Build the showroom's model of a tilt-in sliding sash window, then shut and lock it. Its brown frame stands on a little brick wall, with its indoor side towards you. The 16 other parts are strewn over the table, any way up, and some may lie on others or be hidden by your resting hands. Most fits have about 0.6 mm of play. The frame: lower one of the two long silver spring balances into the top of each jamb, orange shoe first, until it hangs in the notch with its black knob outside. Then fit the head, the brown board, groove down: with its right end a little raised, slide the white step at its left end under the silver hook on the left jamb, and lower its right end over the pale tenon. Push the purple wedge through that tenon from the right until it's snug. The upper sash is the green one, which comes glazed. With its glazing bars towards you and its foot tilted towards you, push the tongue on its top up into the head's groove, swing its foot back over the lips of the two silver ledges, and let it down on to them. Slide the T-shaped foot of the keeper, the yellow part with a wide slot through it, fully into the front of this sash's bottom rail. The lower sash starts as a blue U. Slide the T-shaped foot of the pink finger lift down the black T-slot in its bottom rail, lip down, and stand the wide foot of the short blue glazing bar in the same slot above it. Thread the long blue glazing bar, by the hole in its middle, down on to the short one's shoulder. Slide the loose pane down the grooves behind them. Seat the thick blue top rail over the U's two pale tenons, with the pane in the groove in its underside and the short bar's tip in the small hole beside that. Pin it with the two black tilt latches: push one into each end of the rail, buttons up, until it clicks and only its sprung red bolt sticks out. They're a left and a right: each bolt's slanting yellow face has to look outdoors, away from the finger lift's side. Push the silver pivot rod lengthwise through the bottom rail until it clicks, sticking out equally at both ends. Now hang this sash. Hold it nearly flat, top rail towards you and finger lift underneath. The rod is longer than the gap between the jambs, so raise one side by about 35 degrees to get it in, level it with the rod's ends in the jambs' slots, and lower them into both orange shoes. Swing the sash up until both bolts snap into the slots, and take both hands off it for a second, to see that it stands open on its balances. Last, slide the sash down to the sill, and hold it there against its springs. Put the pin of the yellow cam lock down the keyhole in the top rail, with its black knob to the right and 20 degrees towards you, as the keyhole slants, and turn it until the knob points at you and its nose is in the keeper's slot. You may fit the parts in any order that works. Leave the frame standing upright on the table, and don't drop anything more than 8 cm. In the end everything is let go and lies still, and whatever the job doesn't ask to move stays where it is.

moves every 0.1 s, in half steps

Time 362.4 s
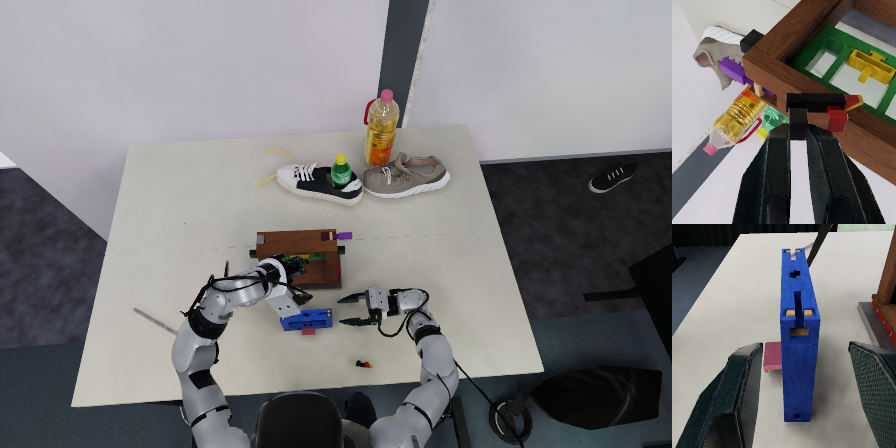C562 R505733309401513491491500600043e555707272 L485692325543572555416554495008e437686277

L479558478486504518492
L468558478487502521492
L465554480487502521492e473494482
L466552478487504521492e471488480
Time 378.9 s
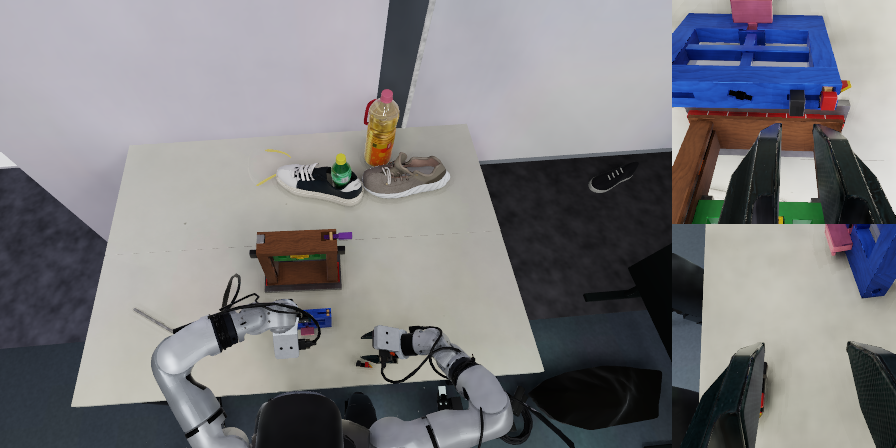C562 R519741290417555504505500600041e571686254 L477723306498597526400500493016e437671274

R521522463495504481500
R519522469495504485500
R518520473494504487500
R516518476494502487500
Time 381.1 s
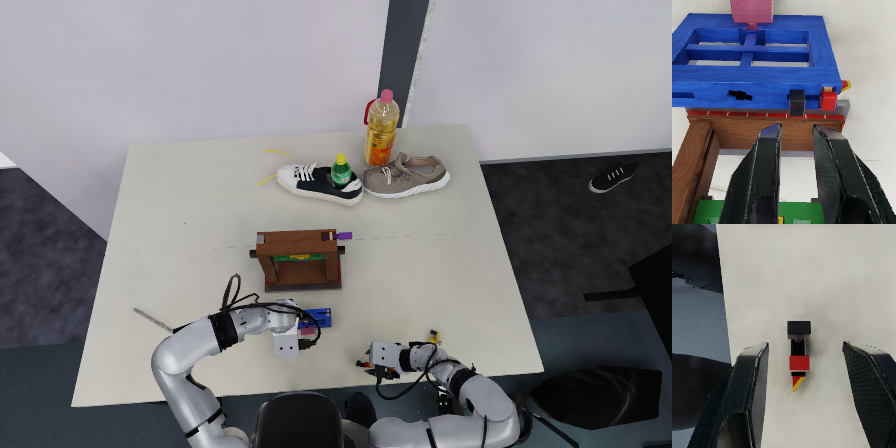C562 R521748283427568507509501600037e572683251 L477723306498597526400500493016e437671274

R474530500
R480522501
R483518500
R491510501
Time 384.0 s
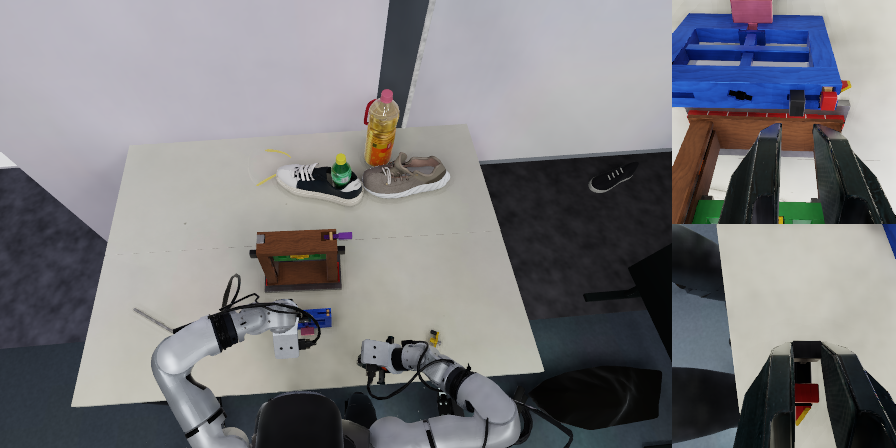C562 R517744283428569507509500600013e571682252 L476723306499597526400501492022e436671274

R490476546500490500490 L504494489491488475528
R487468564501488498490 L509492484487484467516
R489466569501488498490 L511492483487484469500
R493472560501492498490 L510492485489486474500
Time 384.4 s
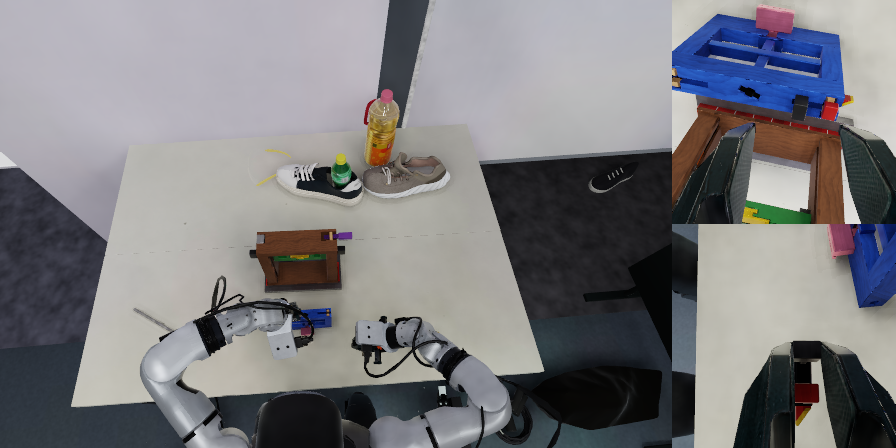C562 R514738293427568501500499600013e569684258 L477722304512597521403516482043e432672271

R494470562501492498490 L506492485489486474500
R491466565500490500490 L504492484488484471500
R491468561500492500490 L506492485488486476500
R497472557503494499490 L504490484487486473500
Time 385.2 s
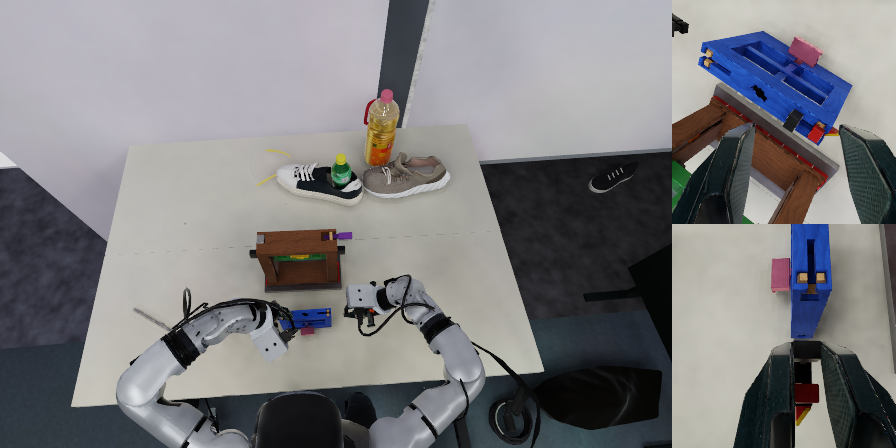C562 R509731308427568493490500600013e562687271 L475718300539591514420541457043e423674262

R465492506 L491488475477478467500
R474494505 L486490475476478469500
R486492503 L484490474474478468500
R493492506 L483492474471478469500
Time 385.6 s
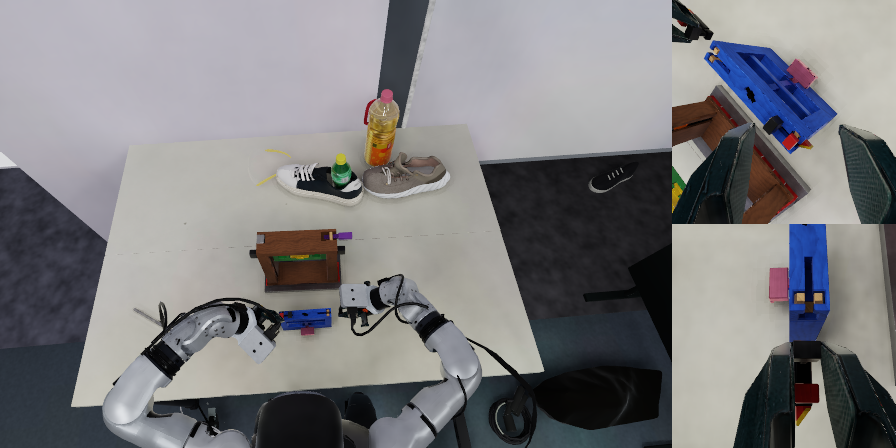C562 R506731308428569493490501600013e560687272 L471716295555583508438547437043e419675255

R493492506 L480494475470478468500
R493492506 L476498475469480470500
R494490504 L474500474467482469500
R497492503 L473500476467484469500
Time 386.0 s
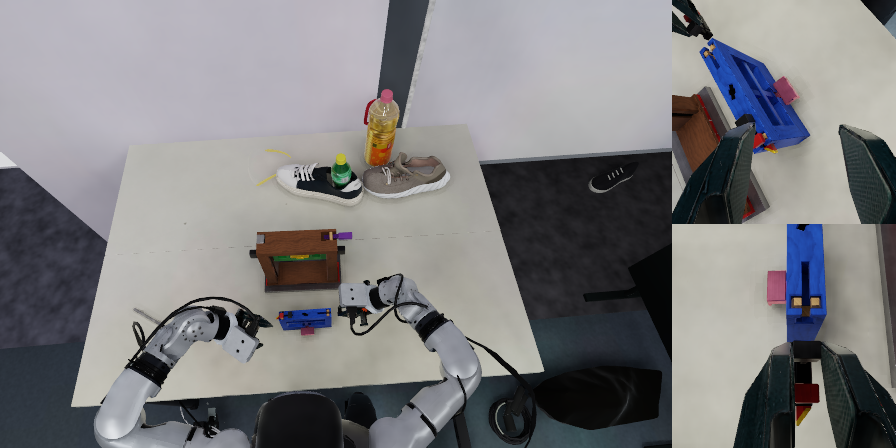C562 R505730309428569493490500600013e560687272 L466716291568574502455543422043e417676249

R497496503 L470502477467484469500
L469506485467484469500
L467510491468484468500
L469518503470484467500
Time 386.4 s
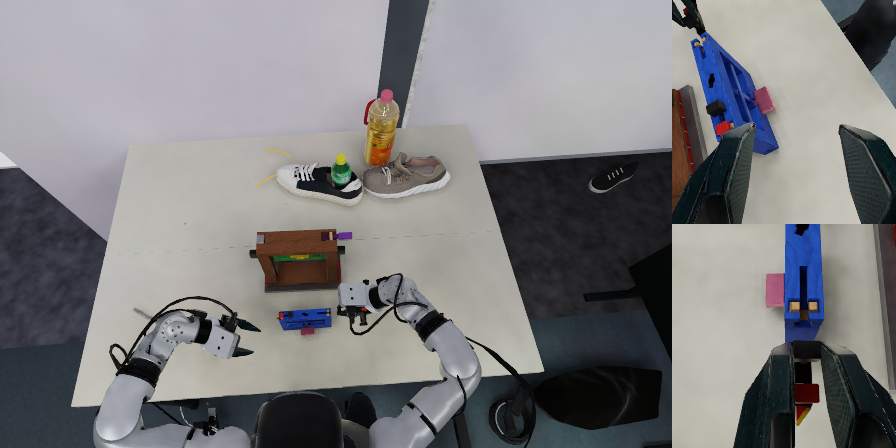C562 R505730309428569493490499600013e560687272 L460718289579561496470533410043e416679248

L470522510473482465500
L478528523476480464500
L481532531478478463500
L492536540478478463500
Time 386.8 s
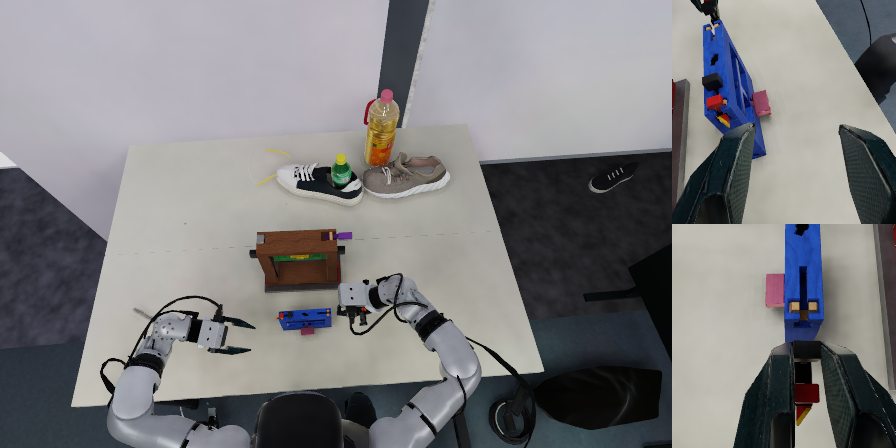C562 R505730309428569493490499600013e560687272 L457724292591542496486521403043e417686254

L500536548479476466500
L511530548480476470500
L514524545484480476500
L515518538487484480500
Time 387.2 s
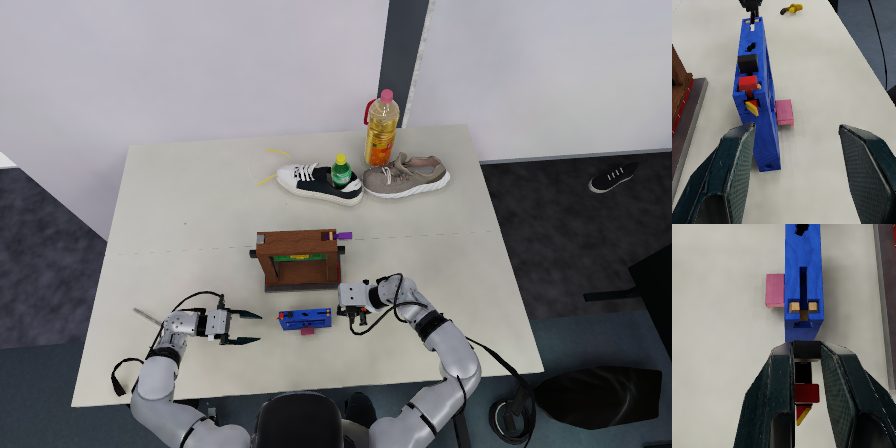C562 R505730309428569493490499600013e560687272 L461730299597525502499511401043e421696260

L507512525490488487500
L505508519491490490500
L509506515490494492500
L512508513490494492500
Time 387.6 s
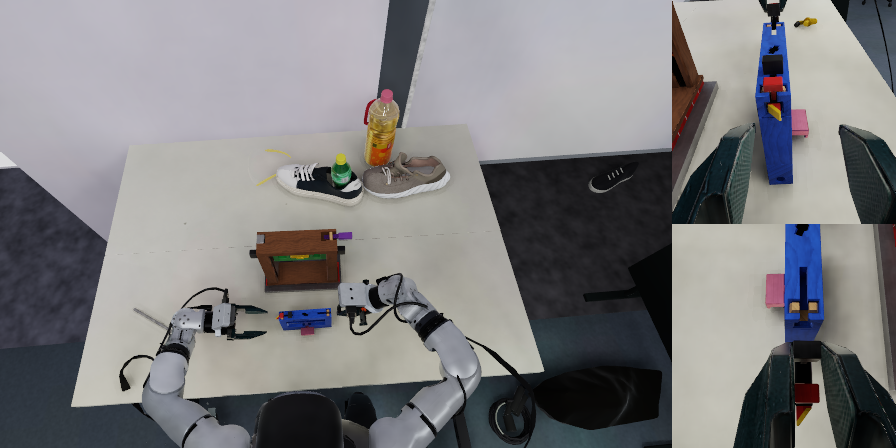C562 R505730309428569493490499600013e560687272 L464732303598519505504506400043e424700263

L508508512492494493500
L509508510494494493500
L509506510494496493500
L509506510494496493500
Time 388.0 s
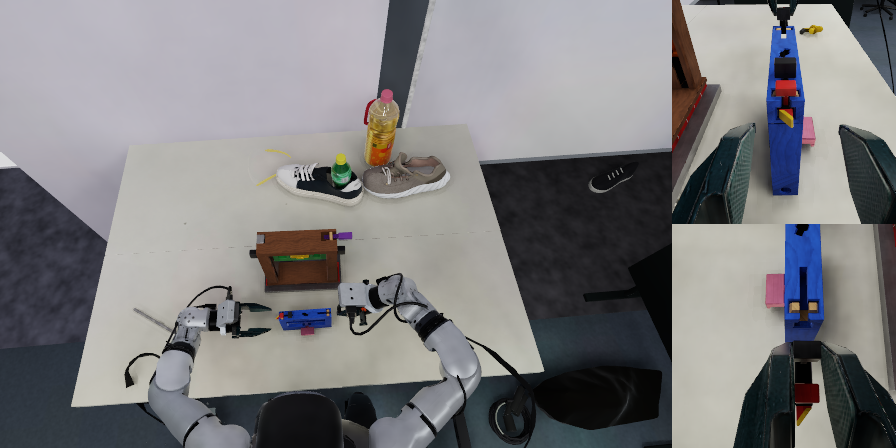C562 R505730309428569493490499600013e560687272 L466732304598516506506503400043e425702264

L505506509493496495500
L500504504496496499500
Le499510493
Le499510493
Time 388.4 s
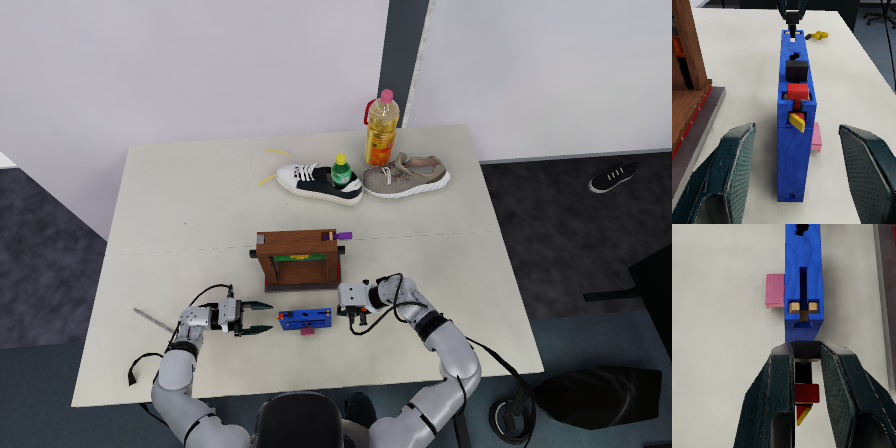C562 R505730309428569493490499600013e560687272 L466733306599514508508500400043e426703264

L499504497
hold
hold
hold
hold
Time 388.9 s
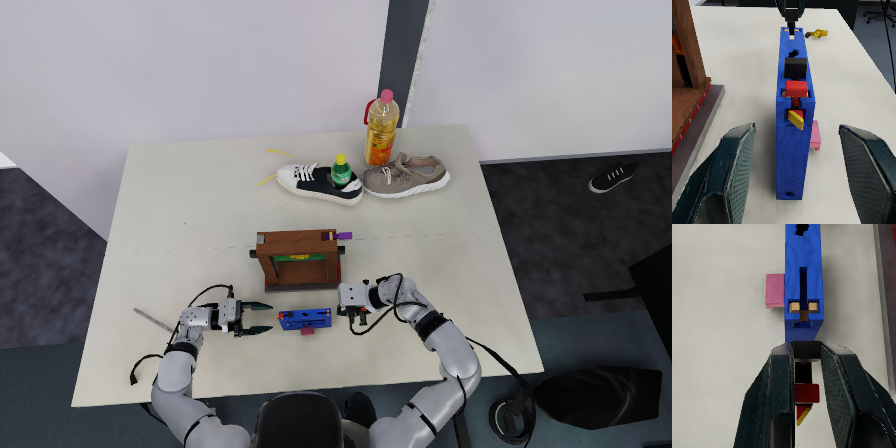C562 R505730309428569493490499600013e560687272 L466733306599514508508500400043e426703264

hold
hold
hold
L519504501498500499490
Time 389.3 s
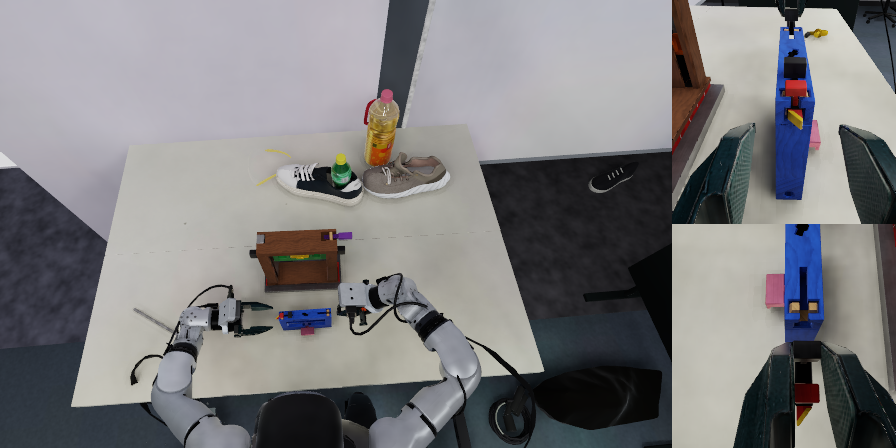C562 R505730309428569493490499600013e560687272 L466733306599515508508500400043e426704264

L535506503500502500490
L540506501500502500495
L536504502
L532502502
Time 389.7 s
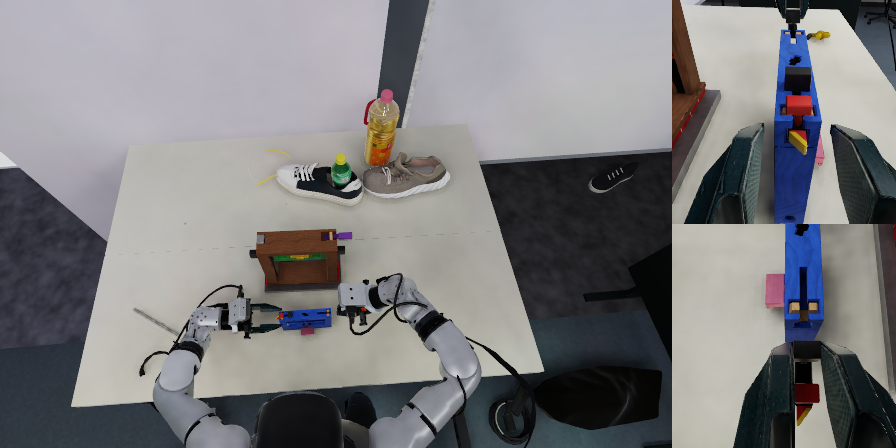C562 R505730309428569493490499600013e560687272 L472734306599514508508500400034e427704264

L527502502
L526502500
L519502501
L519500501
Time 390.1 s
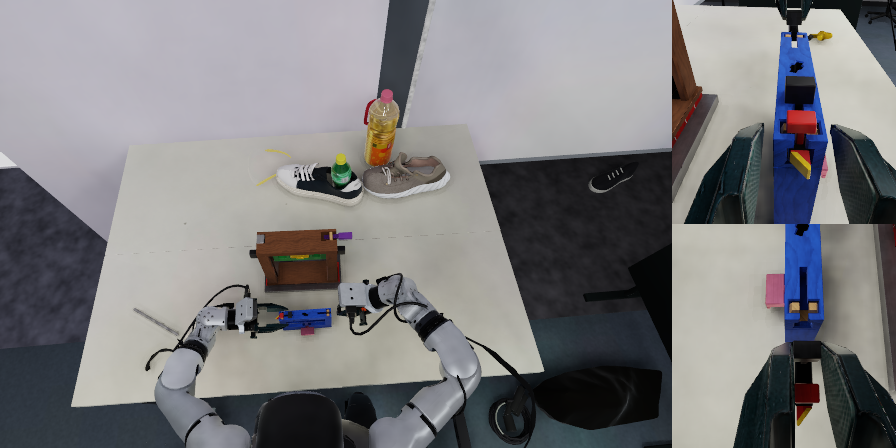C562 R505730309428569493490499600013e560687272 L476735306599515508508500400034e427704265

L519500501
L517500500
L513500499
L509498499
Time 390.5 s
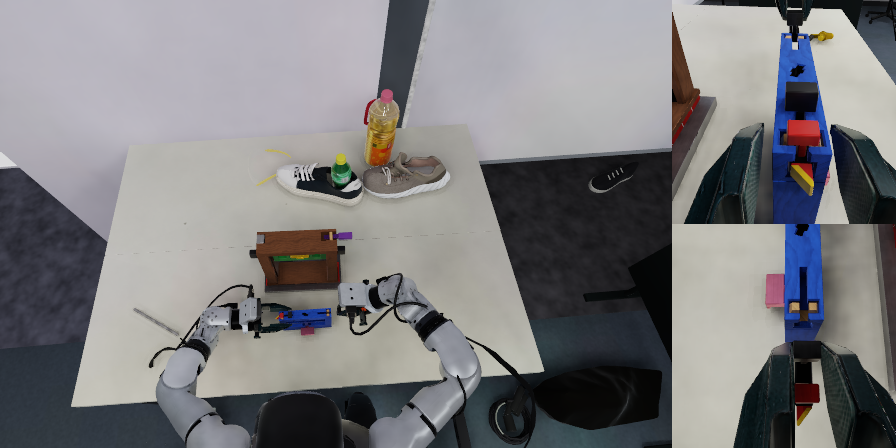C562 R505730309428569493490499600013e560687272 L477735307599515508509500400034e428704266

L506496500503504499466
L504496500503504499466
L504496501503502499479
L504496501500502500479
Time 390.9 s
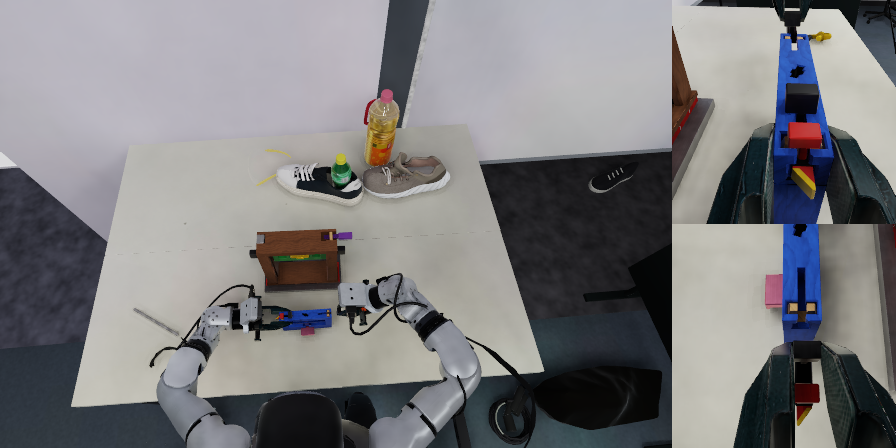C562 R505730309428569493490499600013e560687272 L478735306599515507508500400022e428704266

L504498500500502500479
L502500501
L500502500
hold
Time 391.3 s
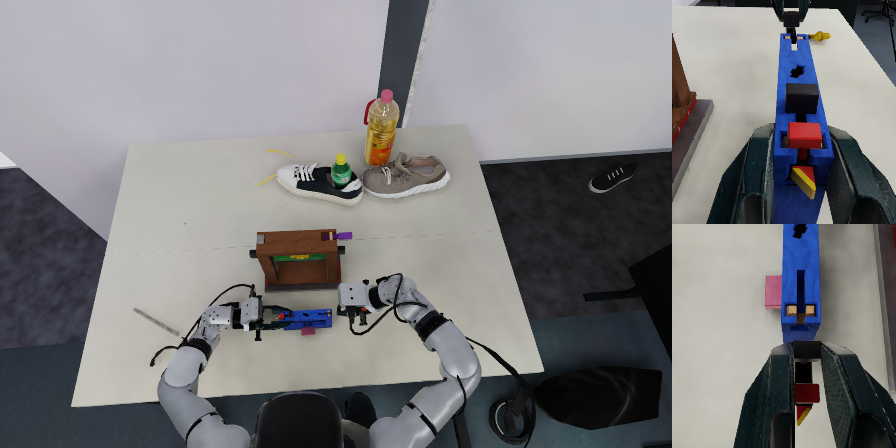C562 R505730309428569493490499600013e560687272 L478735306599515507507500400022e428704266

hold
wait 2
R498500499
R494500498503502499490
R493500497
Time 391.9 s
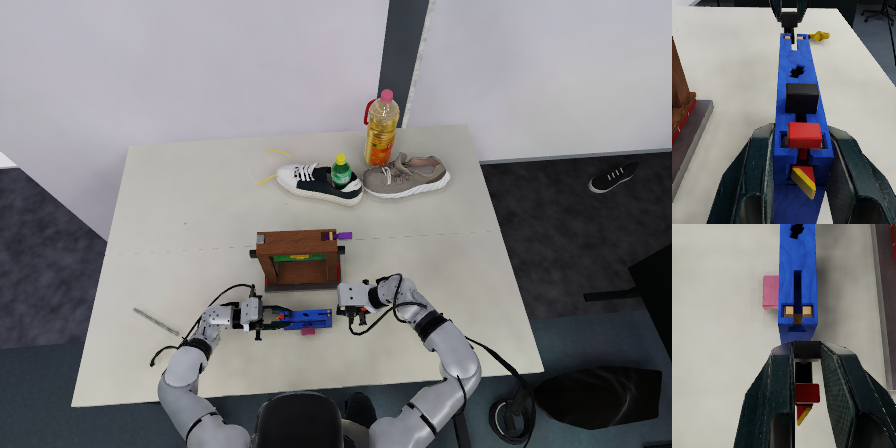C562 R504730309428569494491499600013e560687272 L478735306599515506506501400022e428704266

R491498496
R493498497500504500490
R493498497
R493498497
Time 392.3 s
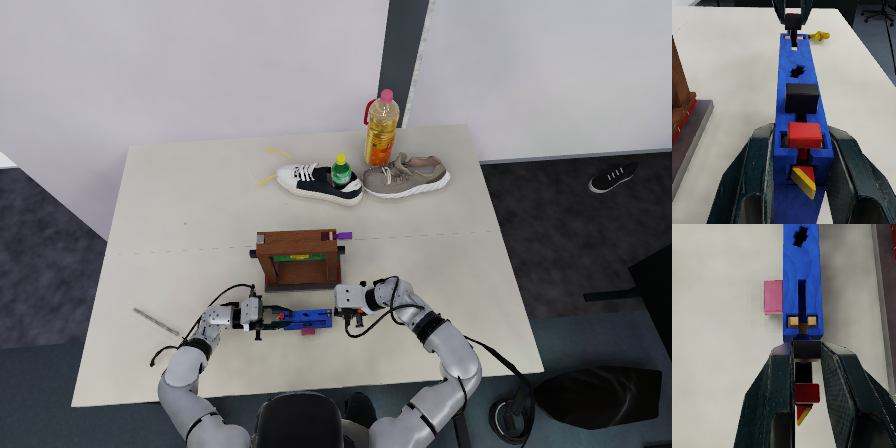C562 R503730309428570496492498600013e560686272 L478735306599515507506501400022e428704266

hold
hold
hold
hold
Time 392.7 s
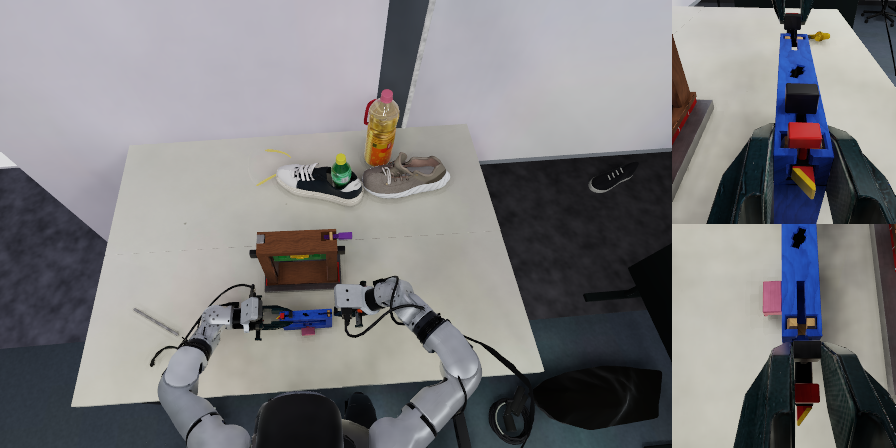C562 R503730309428570496493498600013e560686272 L478735307599515507507500400022e428704266

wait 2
R498500499
R496500499
hold
R496500499
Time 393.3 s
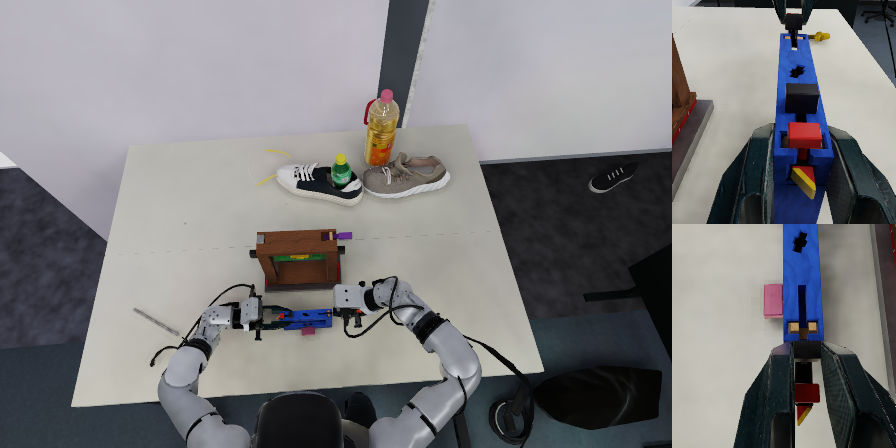C562 R502730308428569496493498600013e560686272 L478735307599515507507500400022e428704266

hold
R496500499
hold
R496500500
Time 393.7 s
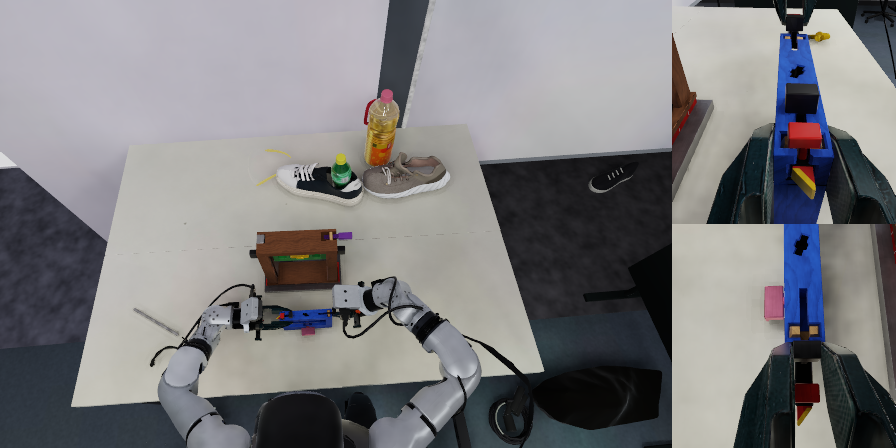C562 R502730308428569496493498600013e560686272 L478735307599515507507500400022e428704266

hold
R496500500
R496498499
R494498500
